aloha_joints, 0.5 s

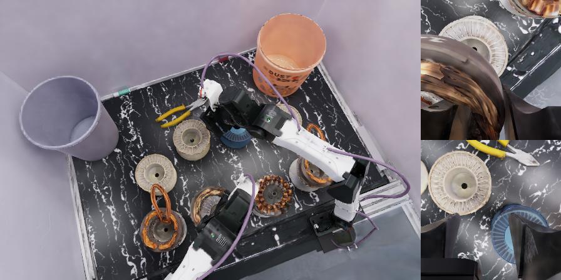R joints 36 117 117 -43 -1 0, 436 20 228, 59 45 -67, 60 -80 0, 59. L joints -59 76 76 -67 -1 -9, 134 78 202, 23 -35 -91, -77 -64 5, 34. Camera 122 145 1045, 29 -11 -95, -33 -94 0
[-1.024, 1.324, 1.333, -1.176, -0.010, -0.160, 0.39, 0.634, 2.038, 2.044, -0.750, -0.023, 0.008, 0.68]

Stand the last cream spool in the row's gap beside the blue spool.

[-1.104, 1.346, 1.180, -1.044, -0.062, -0.195, 0.00, 0.633, 2.053, 2.055, -0.756, -0.023, 0.008, 0.68]
